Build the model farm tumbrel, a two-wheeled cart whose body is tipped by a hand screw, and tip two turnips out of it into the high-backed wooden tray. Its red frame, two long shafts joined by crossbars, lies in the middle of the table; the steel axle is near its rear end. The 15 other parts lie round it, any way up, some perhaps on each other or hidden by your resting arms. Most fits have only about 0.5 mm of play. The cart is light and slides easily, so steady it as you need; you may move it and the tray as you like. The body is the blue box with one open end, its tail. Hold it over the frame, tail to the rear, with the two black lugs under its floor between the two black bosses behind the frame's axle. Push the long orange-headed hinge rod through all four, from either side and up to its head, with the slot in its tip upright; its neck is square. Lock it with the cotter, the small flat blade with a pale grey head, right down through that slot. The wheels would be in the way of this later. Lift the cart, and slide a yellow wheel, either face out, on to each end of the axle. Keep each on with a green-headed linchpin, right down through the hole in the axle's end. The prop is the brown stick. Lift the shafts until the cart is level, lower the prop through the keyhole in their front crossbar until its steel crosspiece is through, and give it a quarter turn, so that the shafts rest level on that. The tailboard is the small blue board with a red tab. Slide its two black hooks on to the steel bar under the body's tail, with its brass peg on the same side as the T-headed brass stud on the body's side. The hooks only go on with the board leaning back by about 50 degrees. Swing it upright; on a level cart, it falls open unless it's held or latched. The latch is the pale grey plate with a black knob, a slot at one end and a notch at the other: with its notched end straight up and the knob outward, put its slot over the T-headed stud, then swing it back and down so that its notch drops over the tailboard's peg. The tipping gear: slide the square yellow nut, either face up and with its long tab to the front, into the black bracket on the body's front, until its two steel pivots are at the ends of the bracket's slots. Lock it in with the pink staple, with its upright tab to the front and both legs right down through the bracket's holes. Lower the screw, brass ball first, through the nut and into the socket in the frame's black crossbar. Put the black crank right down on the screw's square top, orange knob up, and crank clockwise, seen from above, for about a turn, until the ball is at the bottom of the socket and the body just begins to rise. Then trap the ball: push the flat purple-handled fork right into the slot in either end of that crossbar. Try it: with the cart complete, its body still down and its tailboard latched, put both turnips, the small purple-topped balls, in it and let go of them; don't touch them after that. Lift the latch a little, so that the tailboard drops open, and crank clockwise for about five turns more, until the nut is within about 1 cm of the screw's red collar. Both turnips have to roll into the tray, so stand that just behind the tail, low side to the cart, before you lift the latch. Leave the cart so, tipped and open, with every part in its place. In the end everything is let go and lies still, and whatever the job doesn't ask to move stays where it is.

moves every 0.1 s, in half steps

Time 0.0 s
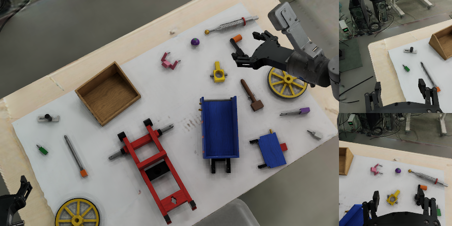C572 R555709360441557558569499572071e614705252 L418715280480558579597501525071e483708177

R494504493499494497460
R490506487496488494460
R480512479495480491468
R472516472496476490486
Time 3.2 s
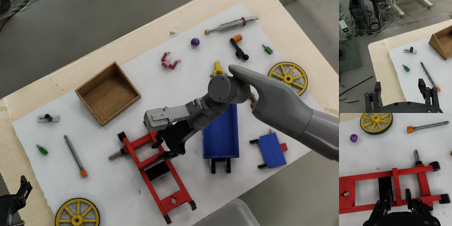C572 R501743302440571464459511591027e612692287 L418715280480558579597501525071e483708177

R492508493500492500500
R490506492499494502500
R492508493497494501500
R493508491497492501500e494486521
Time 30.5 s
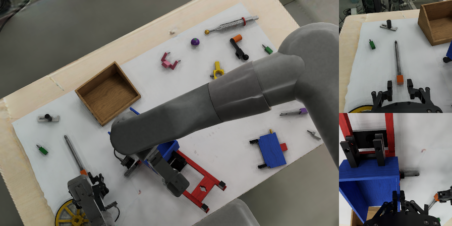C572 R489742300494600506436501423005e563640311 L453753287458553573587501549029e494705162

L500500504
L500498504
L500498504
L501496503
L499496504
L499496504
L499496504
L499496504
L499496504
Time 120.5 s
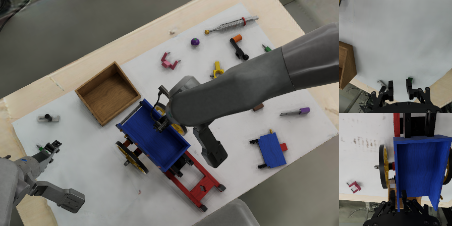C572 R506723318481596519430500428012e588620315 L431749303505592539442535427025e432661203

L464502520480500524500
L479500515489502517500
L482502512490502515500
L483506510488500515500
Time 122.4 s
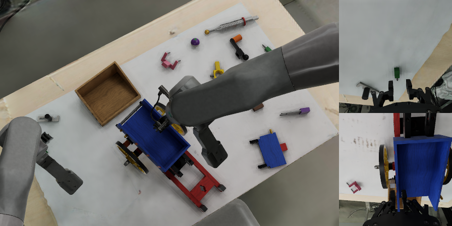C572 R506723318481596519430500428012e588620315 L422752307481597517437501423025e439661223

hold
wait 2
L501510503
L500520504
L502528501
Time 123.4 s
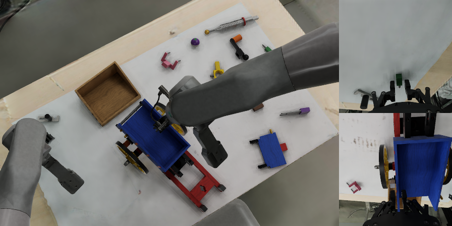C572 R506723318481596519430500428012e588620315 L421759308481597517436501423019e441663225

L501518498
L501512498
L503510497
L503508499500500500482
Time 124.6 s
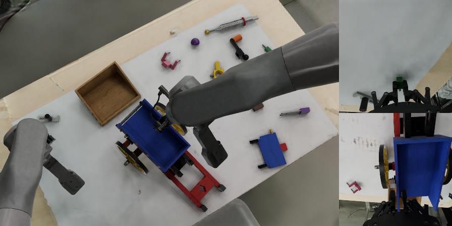C572 R506723318481596519430500428012e588620315 L422758308480597517436500424010e441663225

L501464503
L501458503
L499474504
L500490504
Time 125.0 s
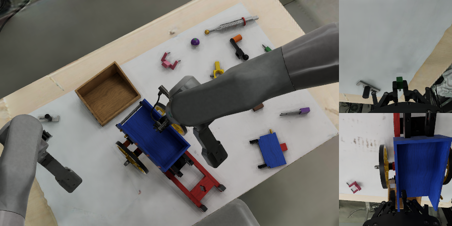C572 R506723318481596519430500428012e588620315 L421753308480597517436500423011e439661224

hold
hold
R515496512502500501512 L506496500505496493491
R532490523503500503512 L510490497509492488491
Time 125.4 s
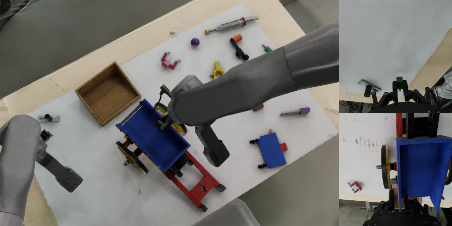C572 R508723320480596519431500428018e591620315 L422751308483597519437504422011e439661223

R548490536503502503508 L513488494511488487491
R554492543503504503500 L519488495515486484491
R542496534 L515492495511488487491
R543500532503502503500e558512495 L516492493509488488491
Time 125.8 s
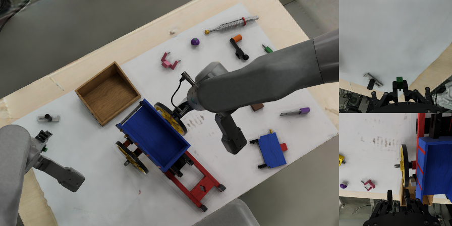C572 R518722327479595522430501429023e602619315 L425749308489596526445516418011e435661216

R552502538505502504500e568518492 L524490493513488484491
R557504540 L523488490514486482491
R555506539500502504500 L523490490511486483491
R558508544502502505500 L529488492512486481491
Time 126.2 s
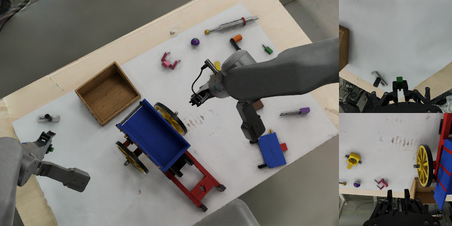C572 R529723336476594524429500429023e614623312 L430746307499594534457530415011e433661209

R559510541503504503500 L530490490512486481491
R557510540e559528481 L530490490511486483491
R557510542503502503500e560532479 L532490489510488480491
R557514542502504505500 L532492489510488480491
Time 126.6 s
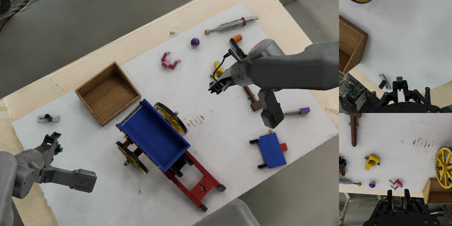C572 R540725344474593527429501430023e626627309 L437743305508590542470543415010e432662202

R557516540 L530492488510486480491
R558518543501504503500 L537492489510488480491
R557518542503504503500 L533492487510488480491
R559520541503504503500 L536494486508488480491
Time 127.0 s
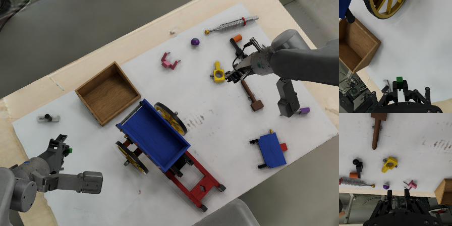C572 R551729353473592529428500431023e633629305 L444740304516585550485552416011e431663195

R559520541e534522479 L536494486506488479491
R557522540503504503500e530524480 L537494489506488479491
R555524541503504503500 L535496488506488479491
R557526540501502503500 L537496487507488477491
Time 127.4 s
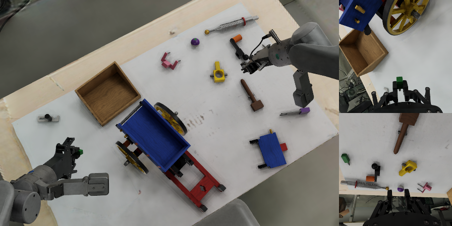C572 R562733361471591531427500431023e638633301 L451739302525579556501558419010e431664189

R555524541503502503500 L536496486507488477491
R557528542 L536498486504490478491
R555532541503504503500 L536498486504490478491
R553532540 L535498488505490476491
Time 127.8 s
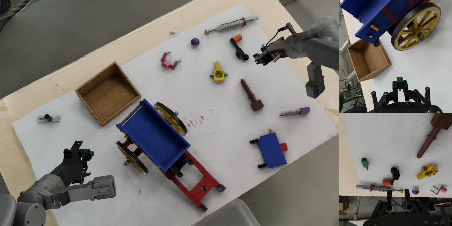C572 R573739370469589533426500432023e639634301 L459737300533571562518560422010e432666184

R552536536502504501500 L535500488505492476491
R549540539504502501500e496522505 L535500488505492476491
R547542538504502501500e493524506 L535500488503492477491
R542546534503502503500 L540500486503490471491
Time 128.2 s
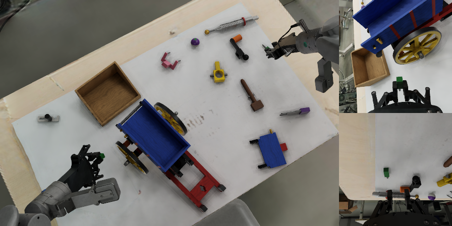C572 R582747378468587536425500433023e638638302 L466736299541562567534558426011e433667181

R535548531 L546500488504490467491e513524477
R523532518 L529506488502494479491e511520483
R509512504 L530504490501494477491
L535502492502492468491
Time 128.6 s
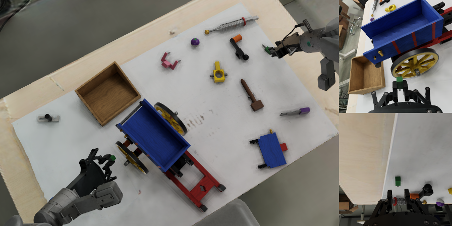C572 R586752381468587537425500433023e635640304 L473736297549551571548552429011e435671178

L523508492502496479491
L521510491502496479491
L524506494500494472491
L523512492498496478491
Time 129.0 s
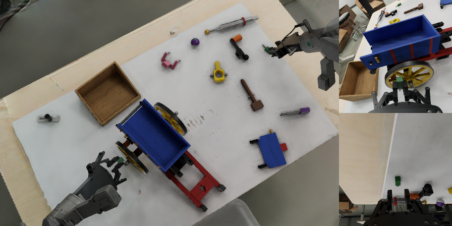C572 R586752381468587537425500433023e635640304 L478736296555541573559543432011e437674178

L517510496499498480491
L514508497499498480491
L512510496500496483491
L512508496500496483491
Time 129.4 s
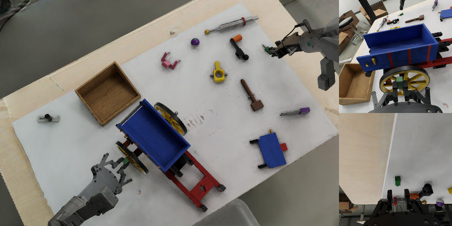C572 R586752381467587537426500433023e635640304 L481737295559533574565535433011e439677178

L508508497498498488491
L506508496498500488491
L508508497500500483491
L508512497500498485491
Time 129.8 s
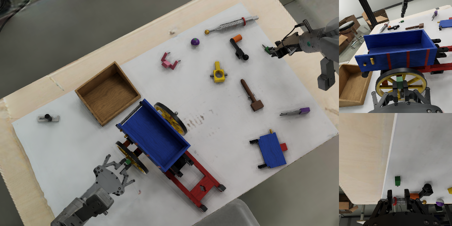C572 R586752381467587537426500433023e635640304 L483738295561527574569528433011e440679179

L505510498498498493491
L503504499
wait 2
L499504497
L499506497501500498491
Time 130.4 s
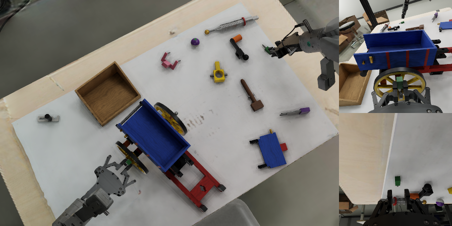C572 R586752381467587537426500433023e635640304 L483739295562526575570527433010e441680180

L498508499
L500512500
L500510500
L500510500
